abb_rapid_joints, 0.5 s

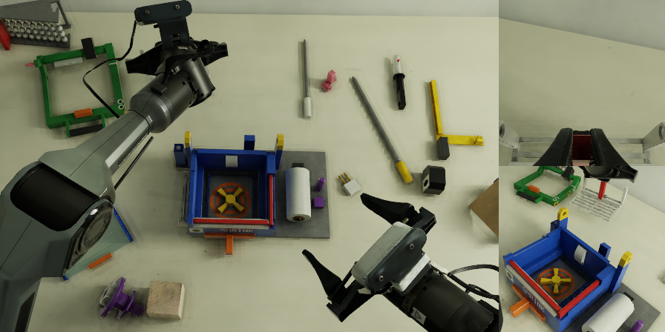R joints 45 40 -24 -12 14 2, 197 -134 240, 70 58 -42, 69 -71 15, 99. L joints -32 133 -107 49 42 -73, 558 108 120, 73 19 -66, 25 -97 0, 12. Camera 3 2 849, 42 -3 -91, 0 -100 4
T_ROB_R: MoveAbsJ [44.6,39.8,-23.5,-11.5,13.9,2.3], vmax, fine, tool0;
T_ROB_R: g_MoveTo 98.7;
T_ROB_L: MoveAbsJ [-32.1,133.3,-107.1,48.8,42.0,-73.3], vmax, fine, tool0;
T_ROB_L: g_MoveTo 11.9;

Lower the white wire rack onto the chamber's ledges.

T_ROB_R: g_MoveTo 99.4;
T_ROB_L: MoveAbsJ [-33.6,126.8,-107.8,48.9,42.5,-74.0], vmax, fine, tool0;
T_ROB_L: g_MoveTo 0.0;
